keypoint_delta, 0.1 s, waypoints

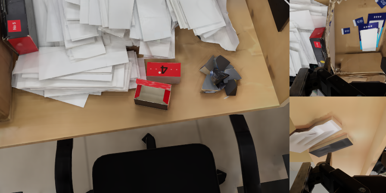R 445 457 410, -6 86 50, -99 2 -15, 87. L -484 485 270, -6 92 39, -99 -1 -12, 88. Camera 861, -4 95 31, 100 5 0

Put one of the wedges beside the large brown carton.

L564512496502503495502500496
